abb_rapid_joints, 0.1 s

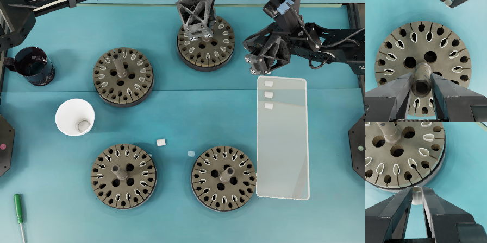R joints -36 -1 51 -5 -5 14, 233 -147 78, 43 58 -70, 73 -67 -11, 8. L joints 31 35 -23 -15 57 37, 267 -60 112, 0 -42 -91, -100 -1 0, 16. Camera -157 6 797, 28 -1 -96, 0 -100 1
T_ROB_R: MoveAbsJ [-36.1,-1.4,50.6,-4.7,-5.0,13.8], vmax, fine, tool0;
T_ROB_R: g_MoveTo 7.7;
T_ROB_L: MoveAbsJ [31.1,35.3,-23.0,-15.3,57.1,36.6], vmax, fine, tool0;
T_ROB_L: g_MoveTo 16.0;

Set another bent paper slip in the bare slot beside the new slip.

T_ROB_R: MoveAbsJ [-33.1,2.7,52.0,-7.4,-19.8,10.9], vmax, fine, tool0;
T_ROB_R: g_MoveTo 0.0;
T_ROB_L: g_MoveTo 0.0;
